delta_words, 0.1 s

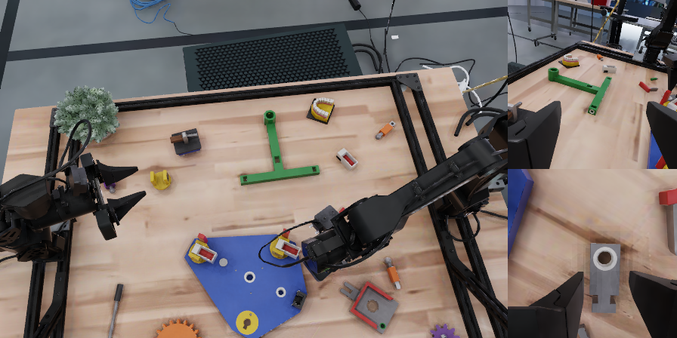R 168 847 185, -6 100 5, 81 2 59, 33. L -245 705 290, 90 16 41, 43 -17 -89, 58. Camera 884, -1 91 41, 100 2 0

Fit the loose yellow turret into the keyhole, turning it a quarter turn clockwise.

R right 7 up 40 away 4 tipnear 2 ccw 9 tipleft 6 close 1 L right 2 down 12 away 9 tipnear 12 ccw 5 tipleft 7 close 1
